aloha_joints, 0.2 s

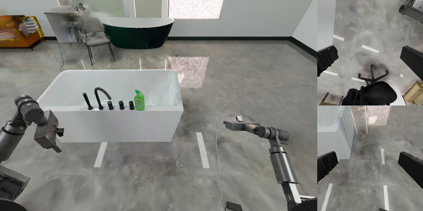R joints 107 -69 -70 -78 14 53 -9, 711 -502 230, 74 2 -67, 1 -100 -3, 96. L joints 58 57 -71 -104 -39 126 29, 495 531 335, 0 0 -100, -94 -34 0, 96. Torso joints 68. Base. Camera 58 0 1041, 71 0 -70, 0 -100 0
[1.006, 0.993, -1.244, -1.819, -0.678, 2.205, 0.511, 1.00, 1.873, -1.201, -1.224, -1.356, 0.249, 0.931, -0.163, 1.00, 0.068, 0.000, 0.000, 0.000]

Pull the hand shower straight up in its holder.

[1.006, 0.993, -1.244, -1.819, -0.678, 2.205, 0.511, 1.00, 1.873, -1.201, -1.224, -1.356, 0.249, 0.931, -0.163, 1.00, 0.068, 0.010, 0.002, 0.000]
